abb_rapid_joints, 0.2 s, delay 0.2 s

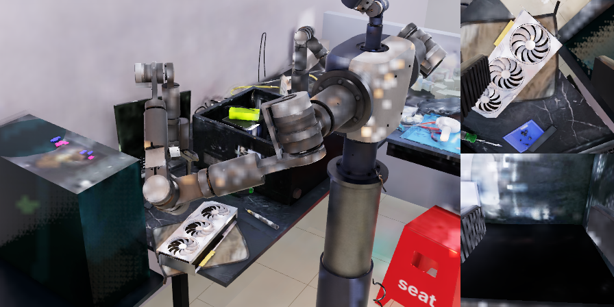R joints -59 64 89 -103 35 135 12, 444 -409 191, -6 3 -100, -2 -100 -3, 75. L joints 24 59 -55 -98 111 -132 -7, 387 417 320, 1 1 -100, 65 76 1, 75. Camera -625 1514 1222, 52 -71 -48, -81 -59 0
T_ROB_R: MoveAbsJ [-58.7,63.9,88.5,-102.9,34.7,134.8,12.3], vmax, fine, tool0;
T_ROB_R: g_MoveTo 74.6;
T_ROB_L: MoveAbsJ [23.8,59.0,-54.8,-97.6,111.3,-132.2,-7.0], vmax, fine, tool0;
T_ROB_L: g_MoveTo 74.6;

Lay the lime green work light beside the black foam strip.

T_ROB_R: MoveAbsJ [-49.7,69.2,84.7,-93.7,31.9,133.2,7.2], vmax, fine, tool0;
